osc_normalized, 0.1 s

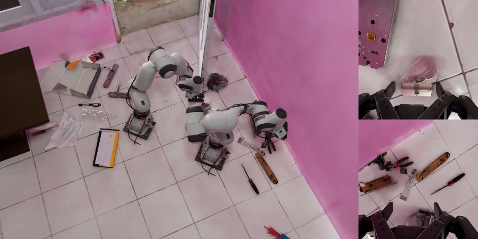R 63 -593 313, -1 0 -100, -98 -21 1, 89. L 333 2 4, 13 7 -99, -38 93 1, 89. Camera -909 -379 2214, 41 17 -90, 39 -92 1

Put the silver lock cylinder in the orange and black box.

[0.000, 0.000, 0.000, 0.000, 0.000, 0.000, -1.00, 0.000, 0.000, 0.002, 0.000, 0.000, 0.000, -1.00]
